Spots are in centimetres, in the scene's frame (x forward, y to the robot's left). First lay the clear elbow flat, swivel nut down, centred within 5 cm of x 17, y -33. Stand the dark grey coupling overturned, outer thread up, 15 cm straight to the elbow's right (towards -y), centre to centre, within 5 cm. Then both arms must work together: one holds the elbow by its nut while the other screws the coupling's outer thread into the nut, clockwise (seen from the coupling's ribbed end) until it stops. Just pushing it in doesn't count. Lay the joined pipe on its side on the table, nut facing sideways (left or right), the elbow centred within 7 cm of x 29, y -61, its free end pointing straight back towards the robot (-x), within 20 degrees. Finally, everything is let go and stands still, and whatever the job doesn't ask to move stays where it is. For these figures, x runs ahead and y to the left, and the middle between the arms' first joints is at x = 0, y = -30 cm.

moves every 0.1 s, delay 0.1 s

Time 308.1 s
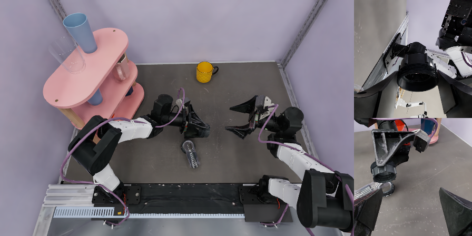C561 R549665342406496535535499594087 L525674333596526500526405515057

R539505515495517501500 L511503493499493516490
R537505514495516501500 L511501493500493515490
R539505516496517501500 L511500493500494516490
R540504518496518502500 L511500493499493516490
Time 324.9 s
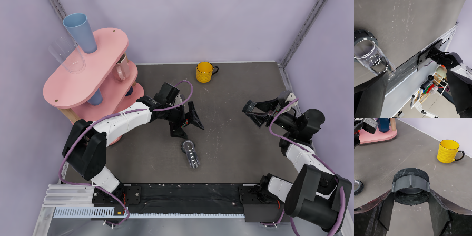C561 R570665352422496563563501578051 L515679335570571503571430512088

R505505502498502501490 L487529490494494532500
R503504501 L486528490494493532500
R502503500 L485526490495492532500
L485524490495492531500
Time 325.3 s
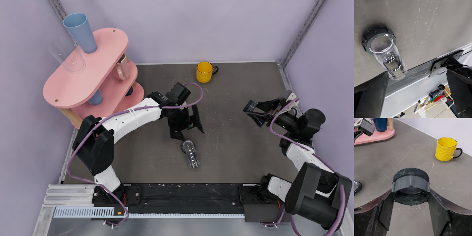C561 R571666353424497565564503576051 L514685334548587504586452515088

L485522491495492530500
L485520491496492527500
L485517491496492525500
L485515491496492523500
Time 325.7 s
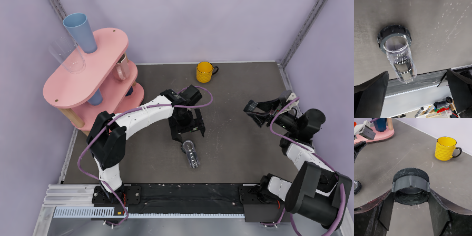C561 R571666353424497565565503576051 L513690333526597503595474520088

L487513491497493521500
R499501499 L488513491497493521500
L488512491497494518500
L490509492497495514500
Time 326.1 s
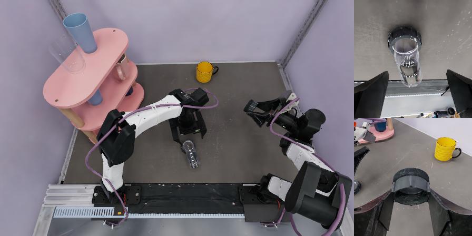C561 R571666353424497565565502576051 L512693332510599503597489524088

L490506493498496510500
L491503494498497507500
L494502494499497505500
L495502494499498505500
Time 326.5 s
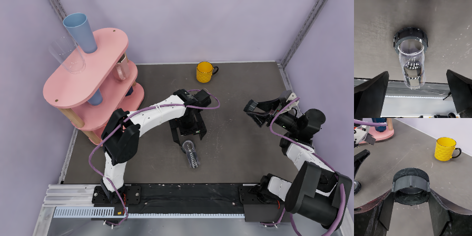C561 R571666353424497565565502576051 L511695332504600503597496525088

L496502495499498504500
L496502495499498504500
L498502497499499503500
L498502498
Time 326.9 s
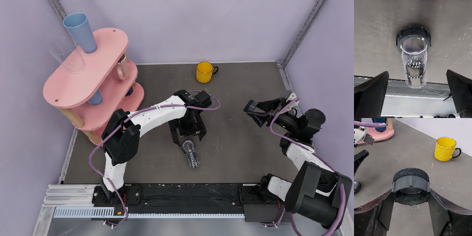C561 R571666353424497565565502576051 L510695331501600502596499527088

hold
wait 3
L500514500
L499525499
L499534499500499500500
